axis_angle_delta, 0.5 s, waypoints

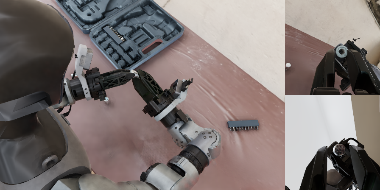R 245 36 164, -1 95 31, -27 30 -92, 27. L 233 51 169, 91 -41 2, -33 -69 65, 15. Camera 39 -212 710, 30 34 -89, 75 -67 0

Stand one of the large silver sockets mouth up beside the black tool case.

right position: 1.6 -2.5 -1.6; rotation: -0.78 -0.57 -0.26 8.8; gripper: 2.8
left position: -2.2 2.9 0.6; rotation: 0.84 0.42 -0.34 5.6; gripper: 0.0
